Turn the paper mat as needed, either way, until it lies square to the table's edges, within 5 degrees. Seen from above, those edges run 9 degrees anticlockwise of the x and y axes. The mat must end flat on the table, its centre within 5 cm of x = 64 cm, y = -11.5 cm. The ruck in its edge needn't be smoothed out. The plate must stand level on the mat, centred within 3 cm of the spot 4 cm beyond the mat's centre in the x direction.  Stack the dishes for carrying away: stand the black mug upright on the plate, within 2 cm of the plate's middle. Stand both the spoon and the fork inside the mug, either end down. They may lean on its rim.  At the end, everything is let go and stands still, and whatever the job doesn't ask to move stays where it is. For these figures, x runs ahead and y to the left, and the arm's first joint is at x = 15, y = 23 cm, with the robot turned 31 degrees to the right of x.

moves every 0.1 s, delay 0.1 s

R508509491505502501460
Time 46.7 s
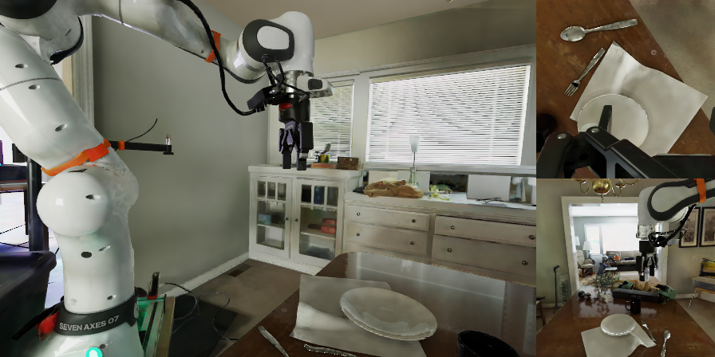C504 R516508406500600499472501596089e403437363

R515518483509504502460
R522527477514506503460
R526533474516507504460
R528535474517507504460
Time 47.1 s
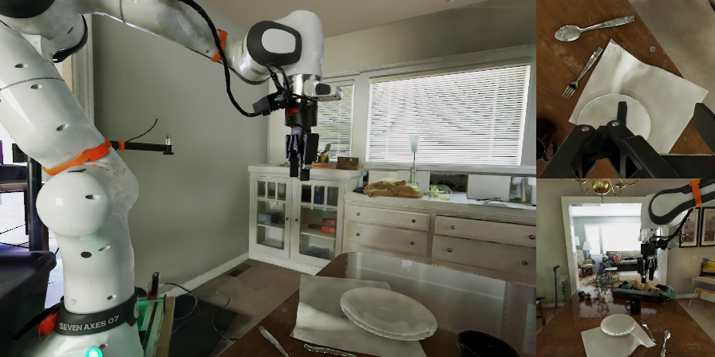C504 R520513401498600507476493597059e405437363

R521526483513504503470
R521526485513504502481
R522526486514505501491
R525530483515506501500
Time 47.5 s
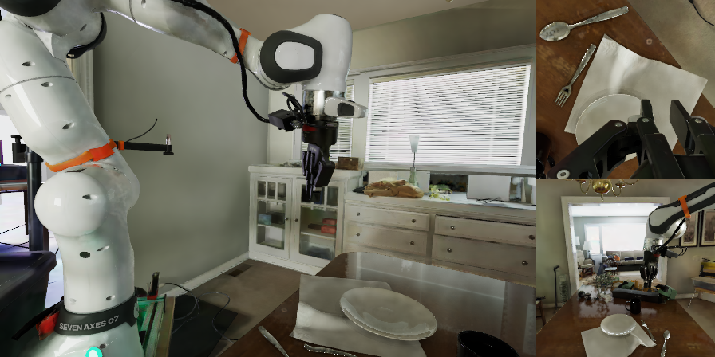C504 R527522395495598521483479596024e412435362

R519524485512504501500
R521526485512504501500
R523528486513505500500
R527531484515506500500
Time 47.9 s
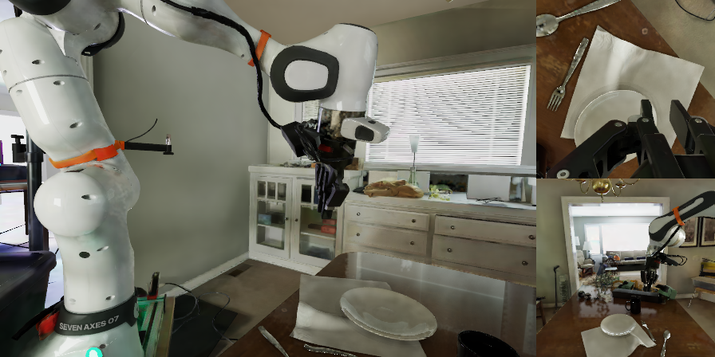C504 R532530390495594534489466593024e419435362

R522525486512504500500
R523527485512504500500
R526527485513505500500
R531530484515506499500
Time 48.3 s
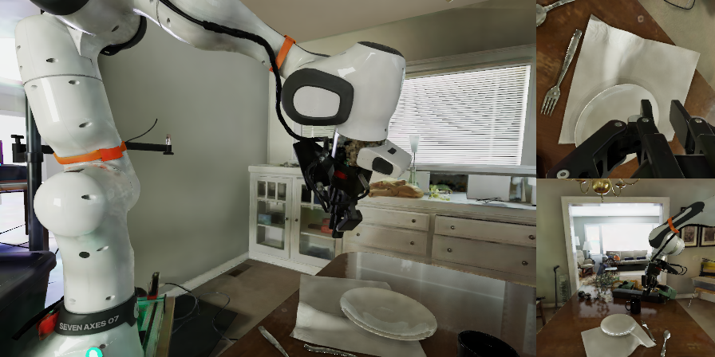C504 R538538386496589546495454588024e428435362

R526524485511505499500
R528527484511505499500
R530529485512505499500
R532532485514506498500
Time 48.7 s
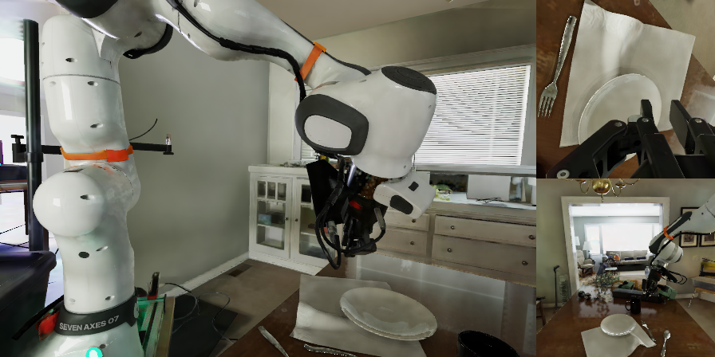C504 R544547382500582558501442582024e440436363

R525526487511503499500
R525528486512503499500
R527528488514504499500
R530532487516505498500
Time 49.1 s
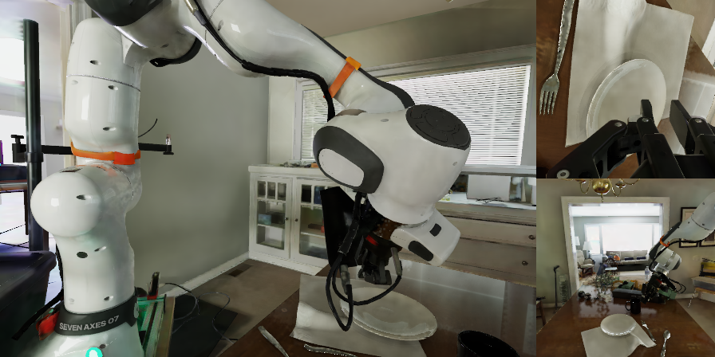C504 R550556379504574567505433574024e452439365

R524526488512504498500
R525529488512504498500
R527530490513504497500
R530533491516505497500
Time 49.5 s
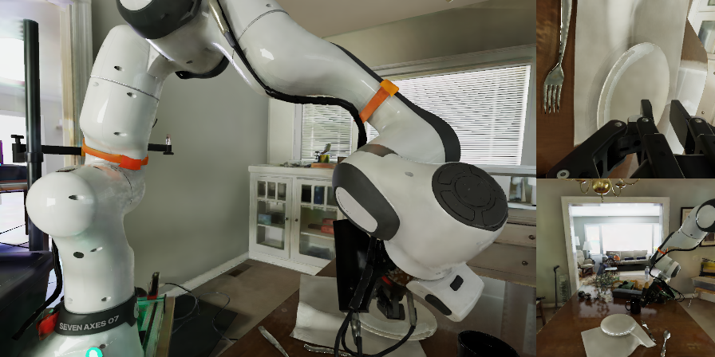C504 R556565376509565575509424564024e465446365

R524527492512503497500
R523531493509502498500
R523530497506500498500
R523527500505500498500
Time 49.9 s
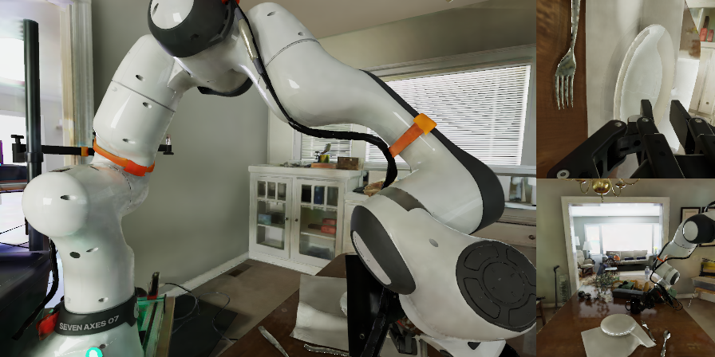C504 R562575374513557581511418556024e477454363

R521525500504500498500
R517519499503500498500
R514515500503500498500
R512511501503500498500
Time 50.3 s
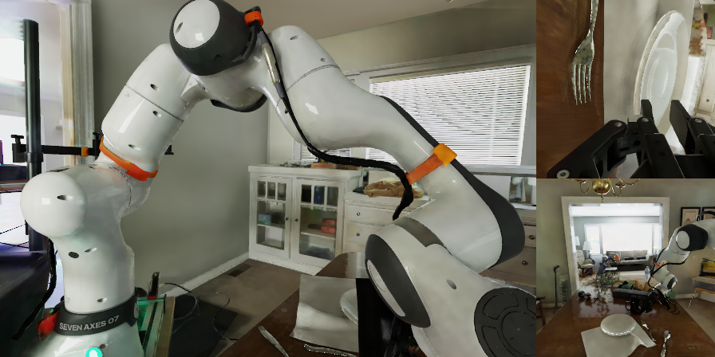C504 R566583374514555582511417554024e484460362

R511508502503499498500
R509507502502499498500
R509507501
R508506501
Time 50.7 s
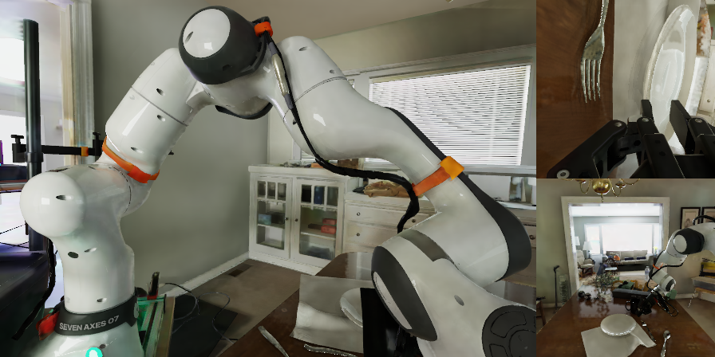C504 R568586375513555582511416554024e486463362

R508507501
R507505501502500498500
R507503500
R506501500
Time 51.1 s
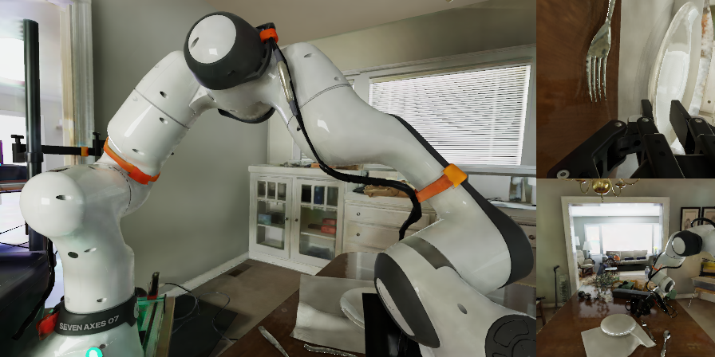C504 R569588375513555583511416554024e488465362

R505499499
R505498499
R505498499
R504498499
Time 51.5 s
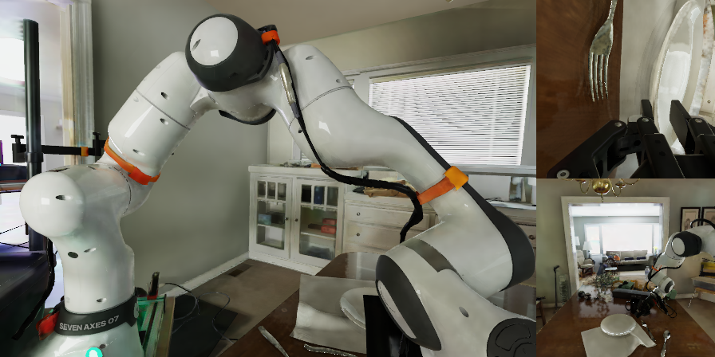C504 R569589375514554583510416553024e488466362

R502499500
hold
hold
hold
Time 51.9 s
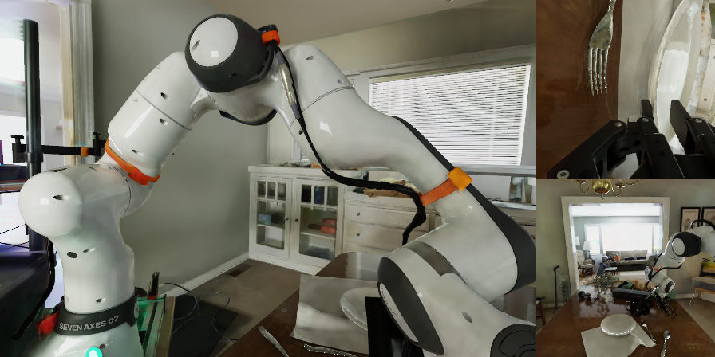C504 R570589375514553583509415552024e489466361

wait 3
R500502504
R501505508
R502509514
R503513517
R503516518
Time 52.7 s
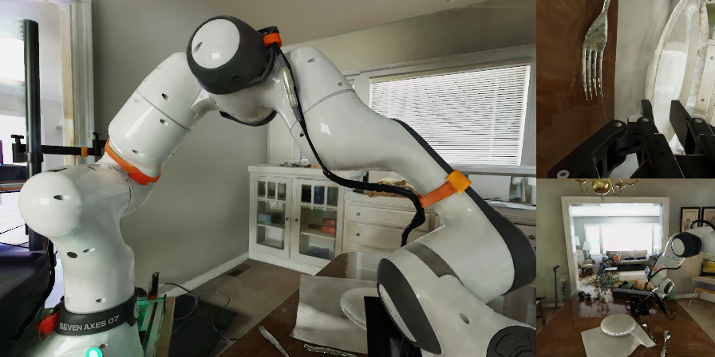C504 R570589378514552584509414551024e489467362

R504517518
R504516515
R504514512497501500500
R504510506497501500500
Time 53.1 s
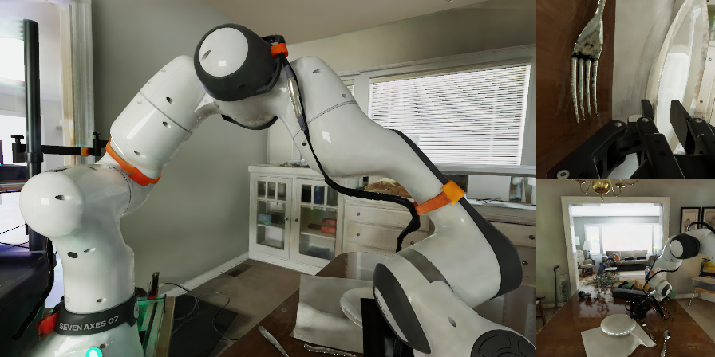C504 R571593383514551585509414550024e491469363

R503507502497501500500
R502505499497501500500
R502504499497501500500
R501504499497501500476
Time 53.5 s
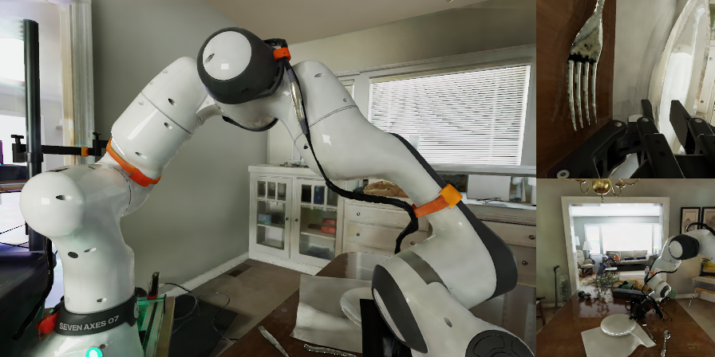C504 R571594385514551585509414550024e491469364

R501504500498500500476
R500503501498500500479
R499502501499500500489
R499501500499500500493
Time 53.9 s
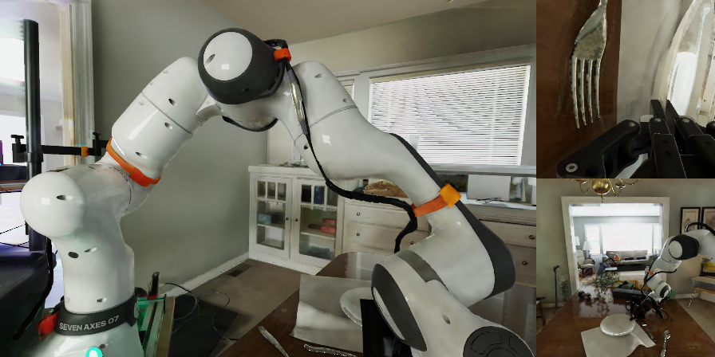C504 R572595385515552584509415552007e491469364

R499501499499500500494
R499501499499500500494
R499501499
R499501499
R499501499
R499497499501500500494
R499493499502500500494
R499486500505500499494
R499479500507500499494
R499472500510500498494
R499467500511500498494
R498465499512500498495
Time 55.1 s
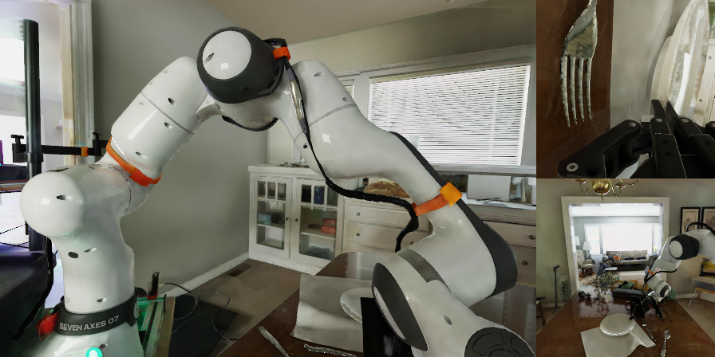C504 R572593385515551585509414550006e491469364

R498465498512500498500
R498471498510500498500
R498475500509500498500
R498475503509499499500
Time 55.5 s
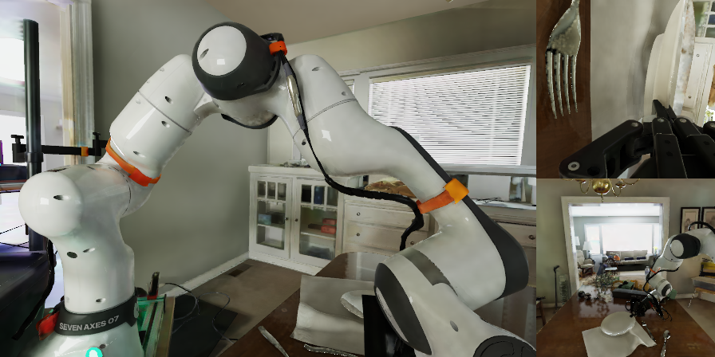C504 R572589384516546587508411545003e490468362

R498476504508499499498
R498476504508499499498
R499476504508499499498
R499478503507500499498
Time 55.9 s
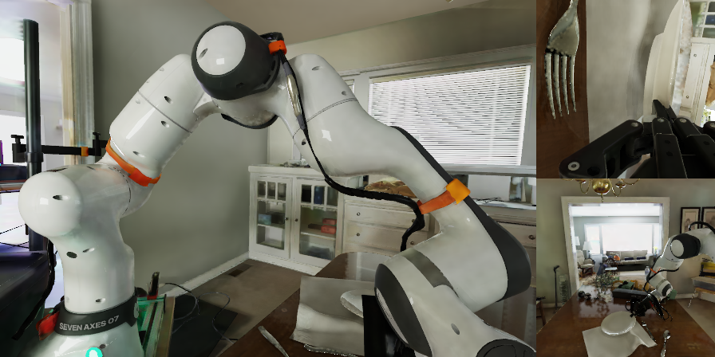C504 R572588384516544588508410543003e490468361

R500482502505500499498
R501488502503500499498
R500494502
R499499503
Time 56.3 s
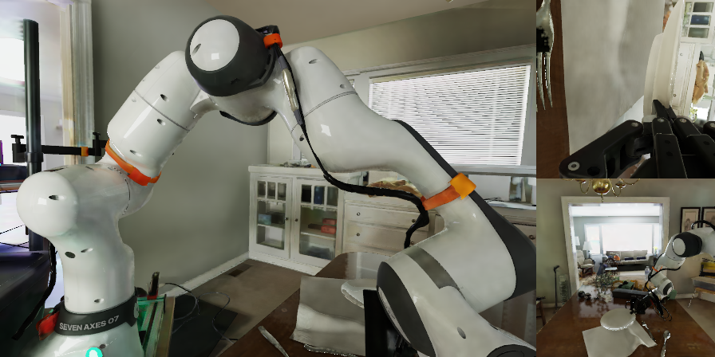C504 R572582384516539591507408539003e489467360

R498502502
R498503501
R498503500
R499503500
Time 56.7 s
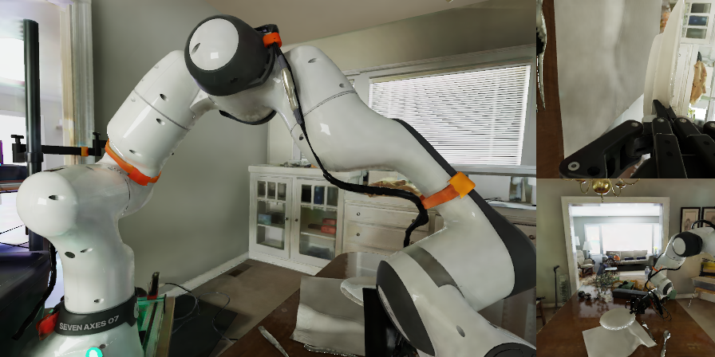C504 R572582385516539591507408538003e489467360

R500502499
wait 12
R497501508500499500498
R494501515500497500498
R489501524500496500498
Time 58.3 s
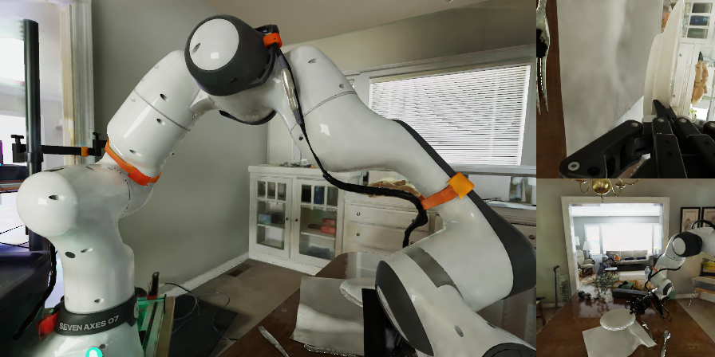C504 R572583385516539591507408538003e489467360

R485501531500494500498
R482501535500493500498
R480500537500493500498
R479499536500493499498
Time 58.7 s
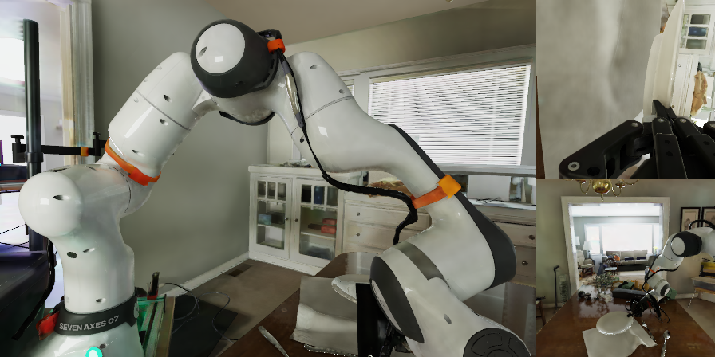C504 R569584394510539592506408539003e489467363

R478500535500493498498
R479502532500494498498
R481505528500495498498
R485504518500497498498
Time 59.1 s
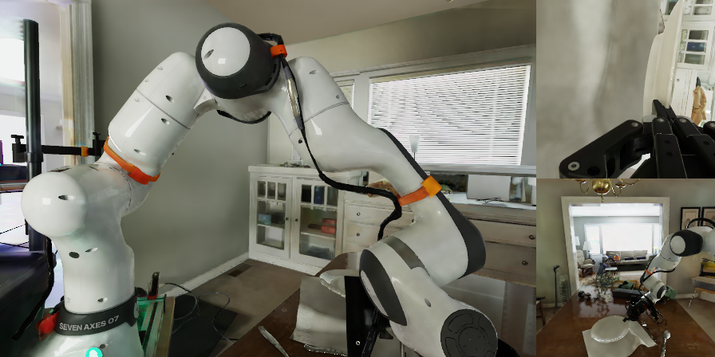C504 R564585404504539592504408539003e489466367

R490506509498498498498
R494508503496500498498
R496510500495500497498
R496510501495499498498
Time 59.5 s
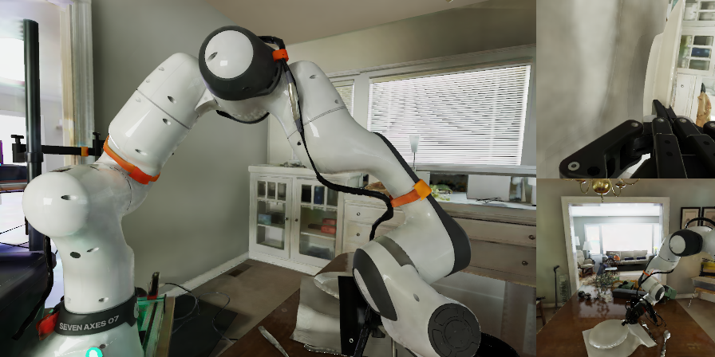C504 R562588407503542591504409542003e489466368

R495507502496499498498
R495508501496499498498
R495511500495499498498
R494515499494499499498
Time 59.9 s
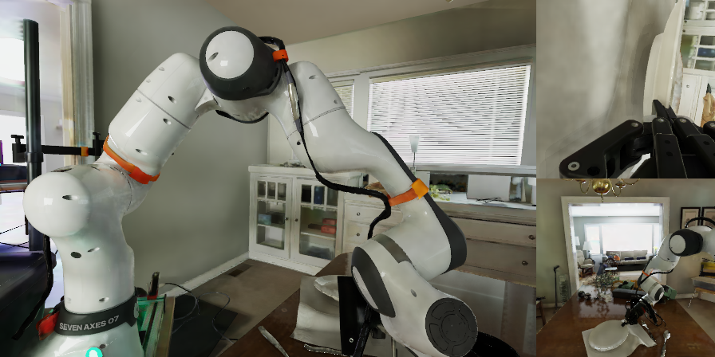C504 R562589408503544590503410544003e489466369

R494514499495499499498
R494516499494499499498
R494518499494499499498
R494518498494499499498
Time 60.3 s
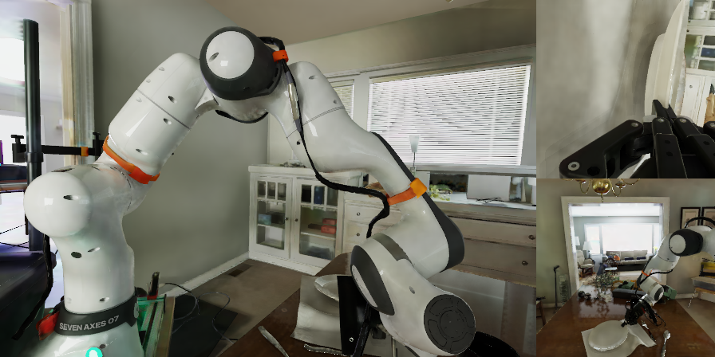C504 R562590408503545589503411545003e488466370

R493518498494499499498
R493518497494499499498
R493519497494499499498
R493519497494499499498
R493519497494499499498
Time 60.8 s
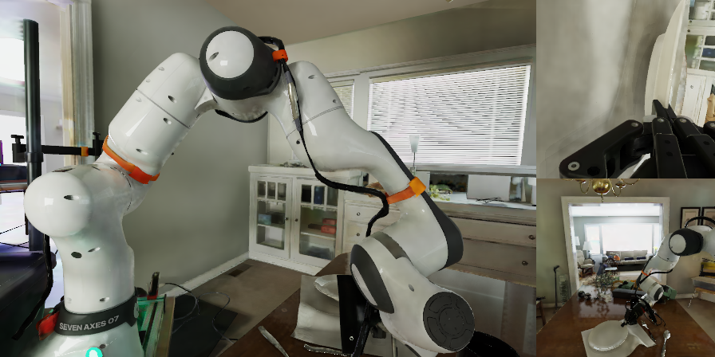C504 R563590408503546589503411546003e488465370

R493517497495499500497
R493516498495499500497
R493516498496499500497
R494514498496499500497
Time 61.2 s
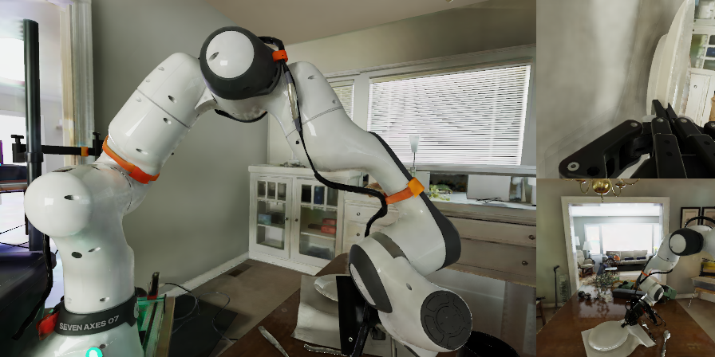C504 R562591408503547588503412547004e488465370

R494512499497499500496
R495512499497499499496
R495511499497499499496
R495511499497499500514
R495511499497499500508
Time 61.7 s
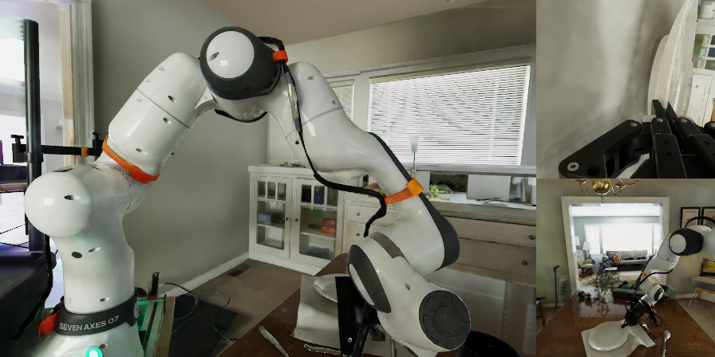C504 R562592408504548588503412548004e488465370

R495510499498499500514
R497503501
R501499500501499499514
R502497498501500499509
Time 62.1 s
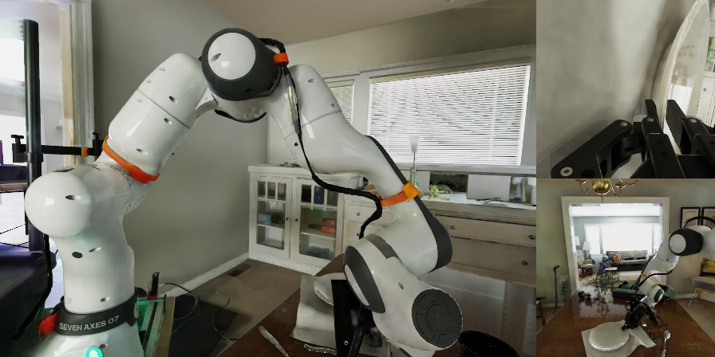C504 R560595408503551586502414551018e488465371

R503497498501500500508
R503497498
R503497498
R502497499
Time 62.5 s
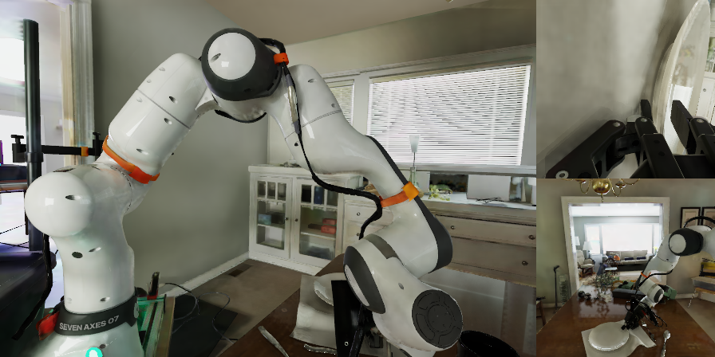C504 R560595408503551586502414551026e488465371

R501495494
R500494490
R499492482
R499489476
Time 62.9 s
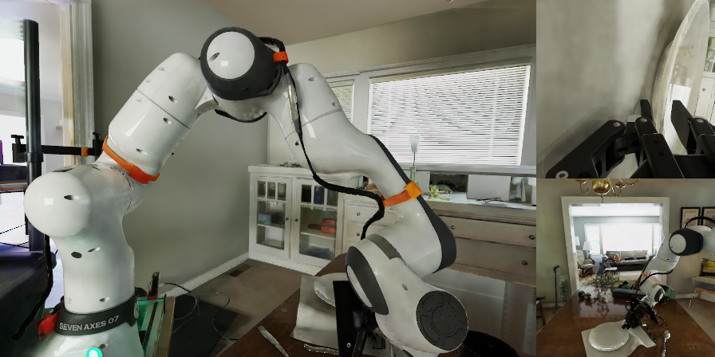C504 R561594406503551586502414551026e488465370

R501479473494503501500
R503468473487505501500
R507461472481507503514
R509457473476509503514
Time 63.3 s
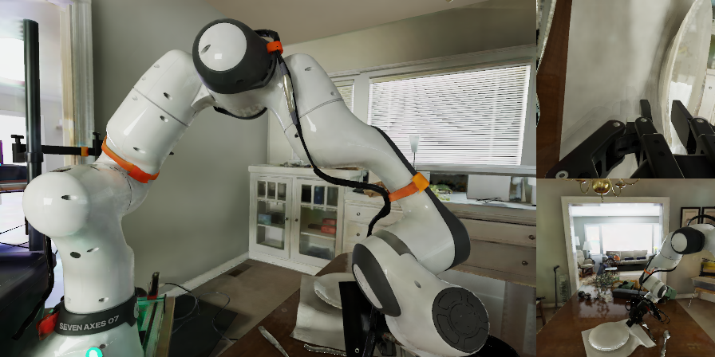C504 R563591396504556583502417556028e486463368

R510459472475510504511
R509464470475511504500
R510471467475511505500
R511476464475512506500
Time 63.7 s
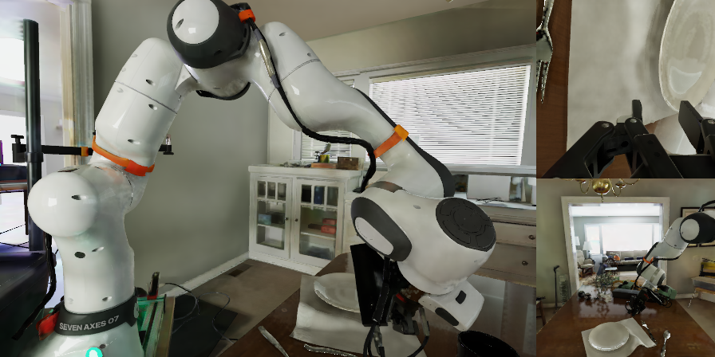C504 R569580386508575565508434575041e476453371

R513480463475512506500
R516482463476512506500
R520483463476511506500
R523484462476511506500
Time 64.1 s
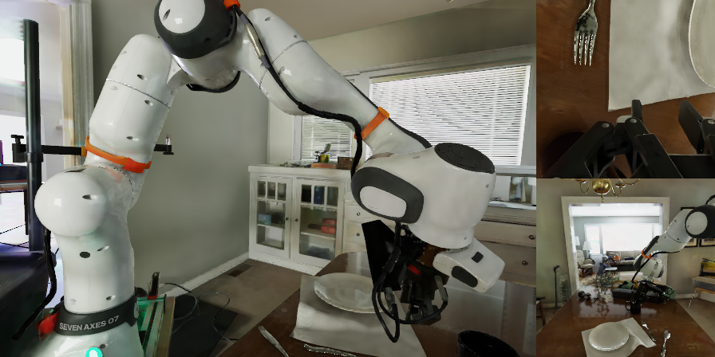C504 R573574374509590543519457588041e471449373

R526486461476511507500
R528489461476511507500
R530495461477511507500
R528500464478510508500
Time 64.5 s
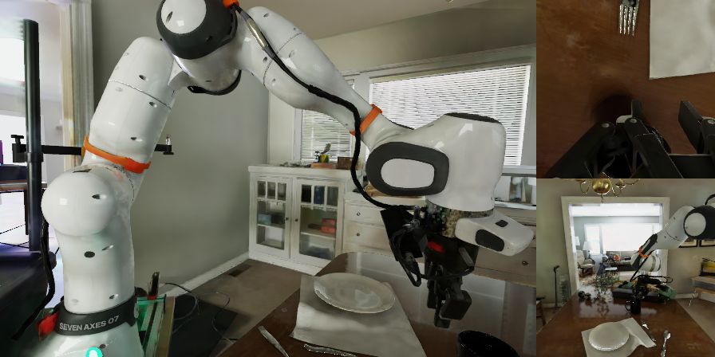C504 R579569361506598519528480594041e472450375

R523503473483509507500
R520508479489506505500
R517510484494504503500
R514510485496503502500
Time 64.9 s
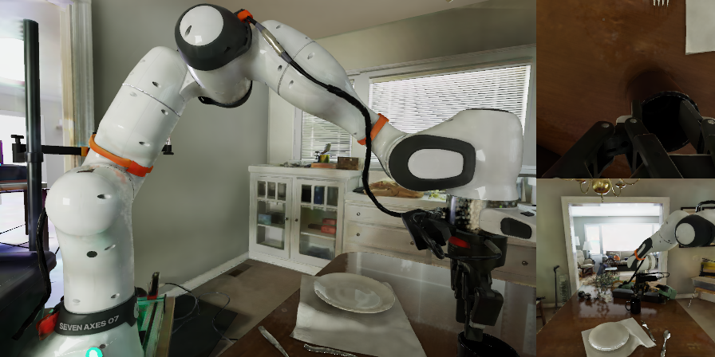C504 R585569352502600503535497594041e477455378

R512509487498503502500
R511507491499502502500
R510506494
R509505496
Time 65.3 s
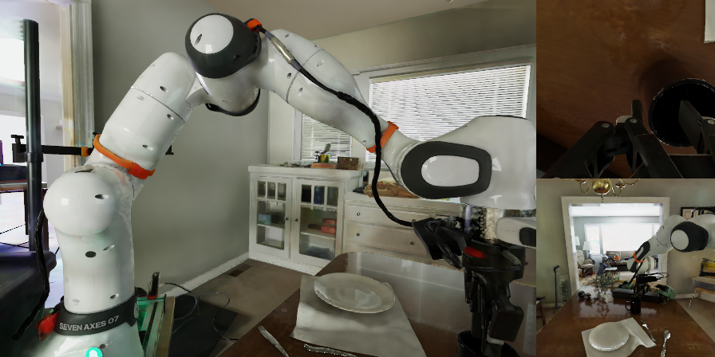C504 R588572347501600500536500593041e481458378

R509505498
R509505499
R508505501
R507504503
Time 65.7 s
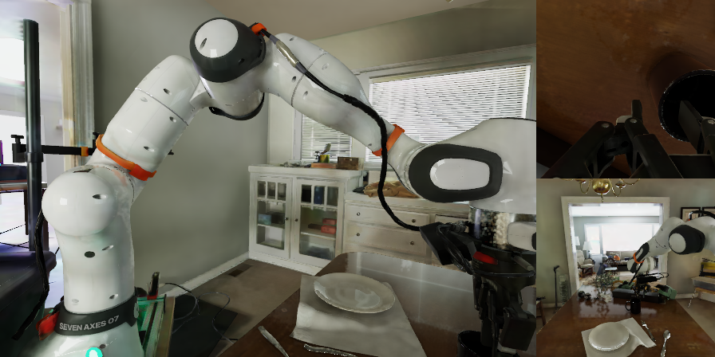C504 R589573344500600499537501593041e483460378

R505503506
R504502508
R504501509
R504501509
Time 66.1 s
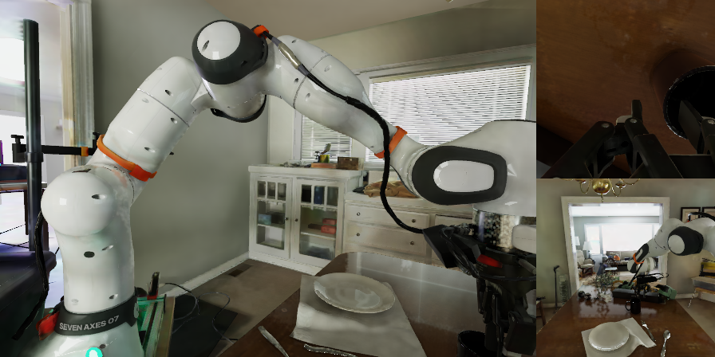C504 R590574343500600498537502593041e484461378

R504501508
R503501507
R502501504
R501501502
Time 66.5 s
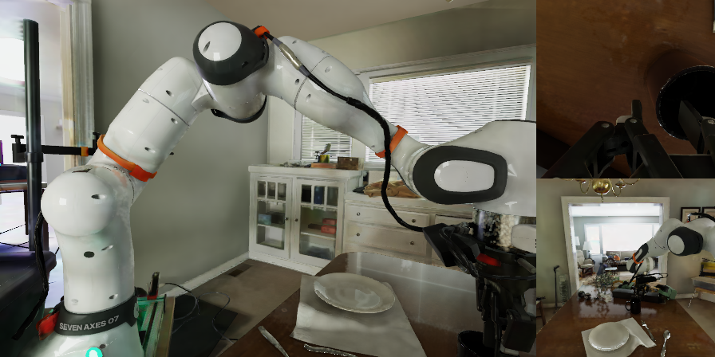C504 R590574345500600500537500593041e484462378

hold
hold
hold
hold
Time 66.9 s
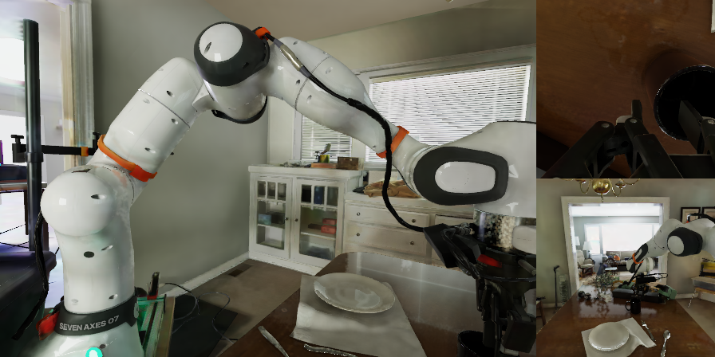C504 R591574345500600501537500593041e485462378

R500506500
R501513500
R501520500
R502524499
R503525498
R504525497
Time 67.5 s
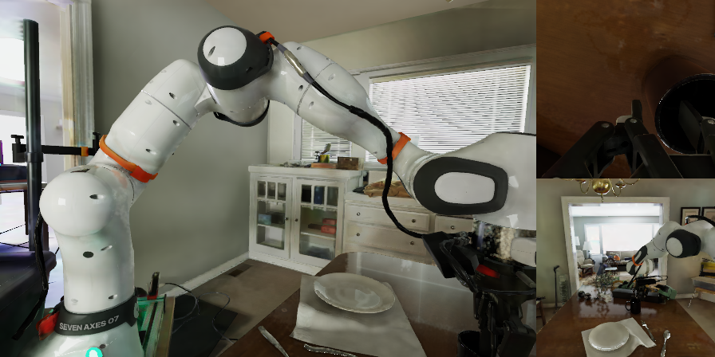C504 R590579346498600502537499593041e486464378

R504517497
R505509497
R505503498
R505499498
